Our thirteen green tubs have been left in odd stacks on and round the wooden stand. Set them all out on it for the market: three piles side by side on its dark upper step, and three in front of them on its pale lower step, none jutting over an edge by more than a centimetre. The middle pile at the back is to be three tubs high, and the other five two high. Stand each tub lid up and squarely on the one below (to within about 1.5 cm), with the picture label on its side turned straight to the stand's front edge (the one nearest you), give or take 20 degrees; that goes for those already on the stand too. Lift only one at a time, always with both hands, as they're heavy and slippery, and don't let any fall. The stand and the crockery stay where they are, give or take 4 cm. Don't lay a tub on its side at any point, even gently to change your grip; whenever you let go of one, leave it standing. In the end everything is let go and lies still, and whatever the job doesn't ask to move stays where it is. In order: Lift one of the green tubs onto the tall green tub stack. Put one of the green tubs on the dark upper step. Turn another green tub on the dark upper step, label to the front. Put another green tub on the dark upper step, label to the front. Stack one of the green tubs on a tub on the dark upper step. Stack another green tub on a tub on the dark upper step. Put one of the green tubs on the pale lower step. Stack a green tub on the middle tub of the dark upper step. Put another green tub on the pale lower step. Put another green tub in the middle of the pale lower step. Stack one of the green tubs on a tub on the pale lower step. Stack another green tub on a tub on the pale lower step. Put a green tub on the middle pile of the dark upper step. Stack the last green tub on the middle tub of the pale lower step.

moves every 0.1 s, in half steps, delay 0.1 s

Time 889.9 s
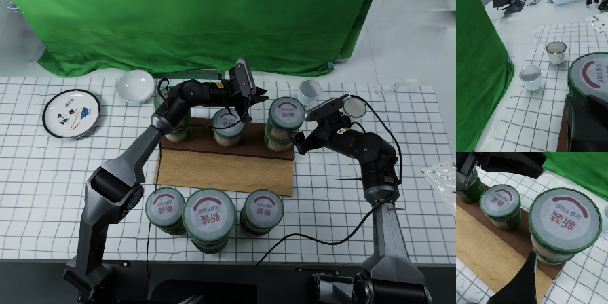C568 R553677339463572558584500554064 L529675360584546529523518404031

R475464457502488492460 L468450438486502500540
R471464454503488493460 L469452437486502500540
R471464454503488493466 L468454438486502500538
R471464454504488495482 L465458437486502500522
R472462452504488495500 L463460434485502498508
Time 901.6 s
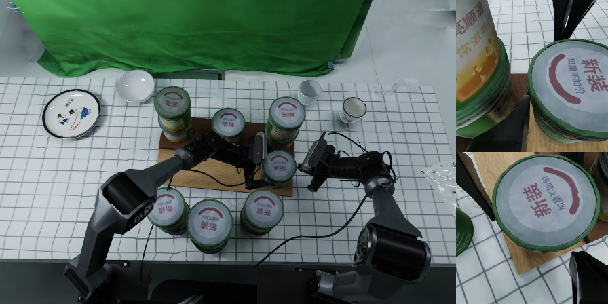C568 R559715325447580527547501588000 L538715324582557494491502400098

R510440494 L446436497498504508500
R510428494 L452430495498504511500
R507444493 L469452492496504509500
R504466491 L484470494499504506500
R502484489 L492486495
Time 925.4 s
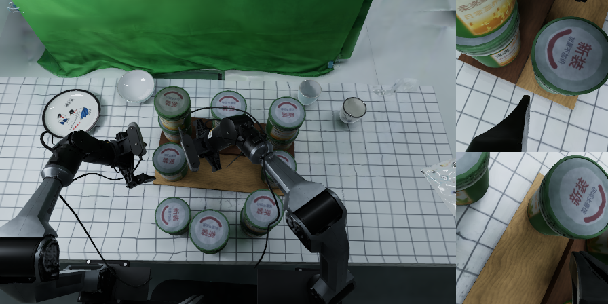C568 R481707332450586507461471587000 L450706324551585517532500405098

R506478501 L497488502
R504478502 L497488502
R505480504 L497488502
R504486502 L498492501
R503494501
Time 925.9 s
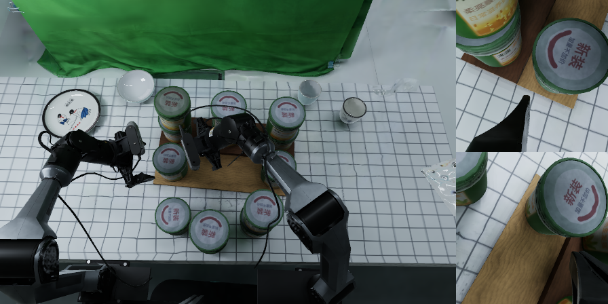C568 R481705333450586508462470588000 L449705324550584518532501405098

hold
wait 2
R508494486498506497500 L507496489500504500500
R516486473497512492500 L514490477499508503500
R528476451495522489500 L526484460499514503500
R534474434495526484500 L535482447499518503500
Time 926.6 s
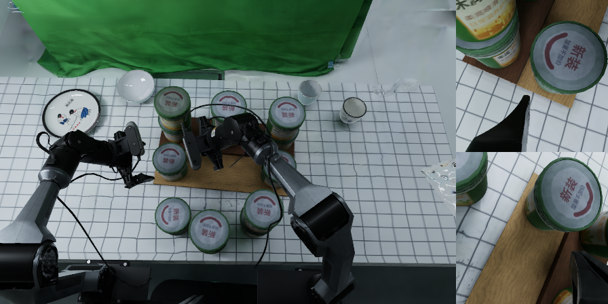C568 R484701331452587511468471590000 L450702322550585518530502405098

R527480438494522487500 L533486451499516503500
R529480437495524489500 L532488446497514502500
R535480435496528490500 L535488443497514502500
R535478433497528492500 L536488441498516501500
R537476432498530494500 L537486439498518501500
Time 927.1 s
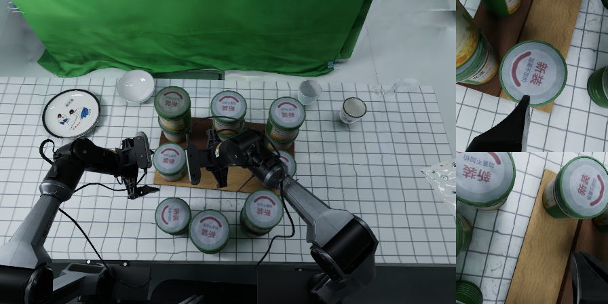C568 R491694317462591517483475595000 L457697313551585513519504402098

R538476429501530497500 L536484437499518498500
R537478432501530497500 L534484438499516498500
R539480430501530502500 L536484437498516497500
R538480429500532504500 L539484435498516497500
R537484432500530507500 L537486439498514497500
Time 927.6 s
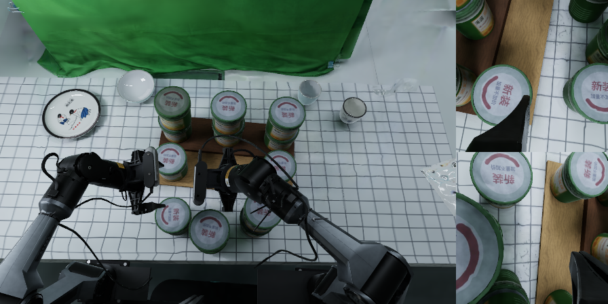C568 R498687305466591526502473596000 L464693302553584509509505401098

R534486431498528511500 L537484439498514494500
R537490427497528514500 L538484436497512492500
R531492433497526514500 L535486443497512492500
R531498433495524518500 L538484440495510489500
R529502434493522519500 L537484443494508487500
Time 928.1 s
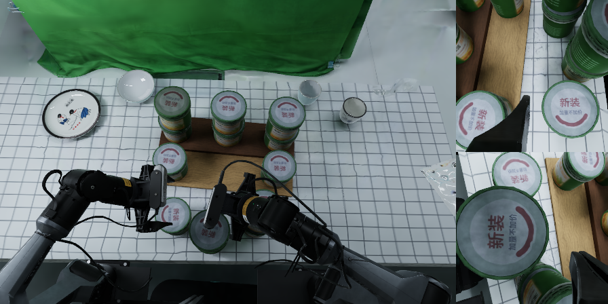C568 R506682290464588533525475594000 L471688291557582505500506400098

R525504439492520517500 L535486447494506487500
R517506449492516517500 L530488455493504488500
R514508458492514514500 L527492464494504490500
R511510465493510511500 L523494473495502492500
R508508471494506509500 L520496480495500492500
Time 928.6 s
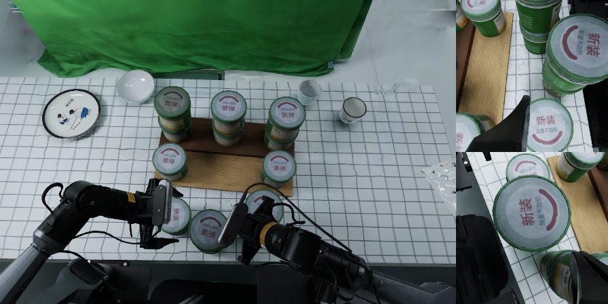C568 R512682278458585533541485590000 L477684281563578499495503400098

R505508478495504508500 L518498484496498493500
R502508485496502505500 L514500489497498495500
R502510485498502504500 L512500490497500495500
R502510485498502504500 L512500490497500495500
R503510482497502507500 L514498489497500495500
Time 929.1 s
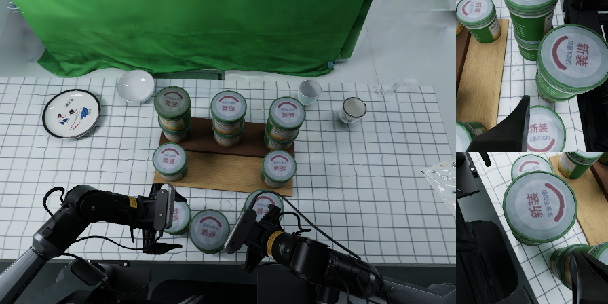C568 R513682275456584533545490588000 L479683278565576498494502400098

R501510483497502507500 L513498487497498495500
R500508488 L511500491497498495500
R497506495 L508502495
R494504499 L506504498
R493506500 L506504498
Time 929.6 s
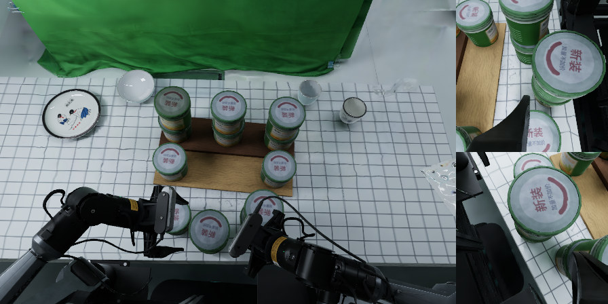C568 R514682273454583532548493588000 L480683277566575497495500400098

R493506500 L507504500
R492506498 L504502500
R494504499
R497504499
R497504499
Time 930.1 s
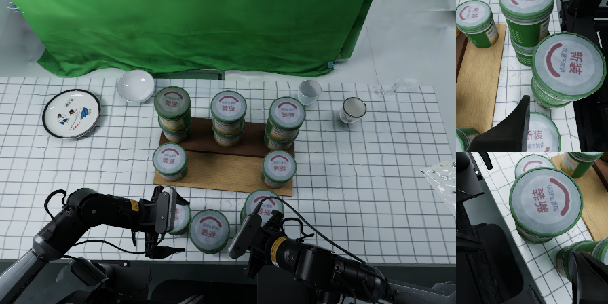C568 R514683273454583532547492588000 L480683277567574497495500400098

hold
hold
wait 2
R497518499 L510518501
R494534502 L519534500501502502500
R492550503 L531548500500500504500
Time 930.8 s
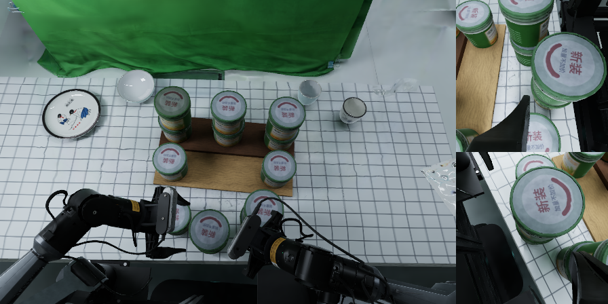C568 R513684273453582532546492588000 L481684276567574497495500400098

R489558502 L537554503
R486556504 L543550504499500506500
R484550505 L545544504
R484532505 L543534504
R484520505 L538524504
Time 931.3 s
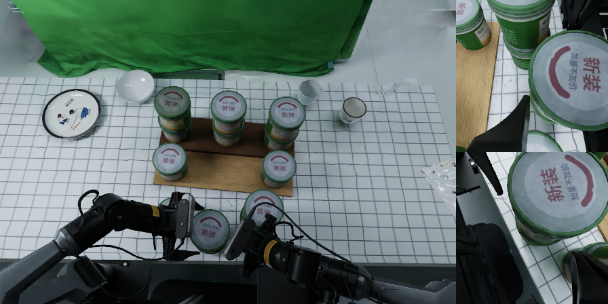C568 R511695273453582532546492588000 L490693276565576496493501400098

R484508505 L525516503499496503491
R483502503 L514508503498496501491
R482492502500498504500 L511498502500498500460
R478482502501498509500 L512492504501498497460
R479474504502498511500 L513486506501498494460
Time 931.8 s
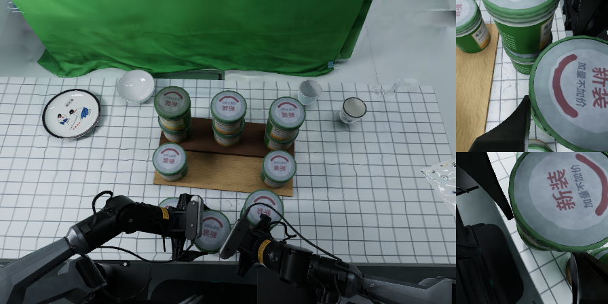C568 R509697274453582532546492588000 L493695276565576497494501400095

R483470503501498509500 L514480508501498494490
R483452503501498509500 L514460508503498493490
R484436501501500509500 L513440506503498493490
R484428508501498509500 L512428511502498492490
R484426515503498508500 L511420517504496491490
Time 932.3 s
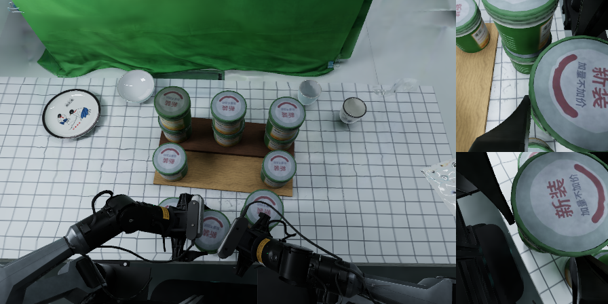C568 R509694274454583532546492589000 L493693276564577496494500400095

R479432530502492506500 L506426532504496491490
R475436547502490503500 L503434546504494491490
R475448561500484500500 L502446560505494492490
R476458570500482496500 L503454569505494492490
R482468580500478496500 L509466577505494492490
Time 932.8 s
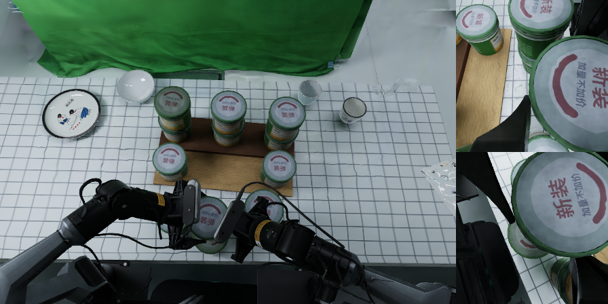C568 R507685283456586527540491591000 L491685284564577499498500400095

R485474585500474496500 L512472582505494492490
R485478562501480502500 L515474561504496491490
R487484562503478501500 L520480561504496491490
R492490569502478499500 L523484566504494491490
R492490569502476499500 L524486568505494492490
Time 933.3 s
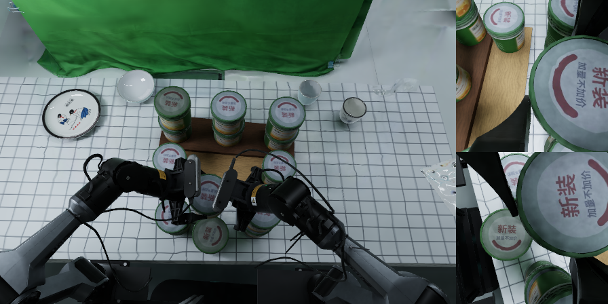C568 R508686296459589519527491596000 L491685296564577501502500400095

R493496575503476501500 L527490573506494491490
R497502578504476502500 L530494578506494491490
R498506582504474502500 L534498583506494491490
R491496558503482505500 L530490559505494490490
R494504554503482505500 L531496556507496489490
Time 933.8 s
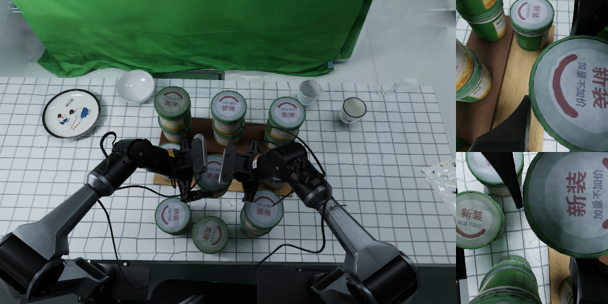C568 R511691311462592512511492599000 L494690311564577504507500400095

R496512557503480505500 L535504559507496489490
R498522568505474504500 L539512570508494490490
R493510549503482505500 L533498552506496491490
R494518539504486507500 L535506544506498491490
R495530534504488507500 L539518539508500490490
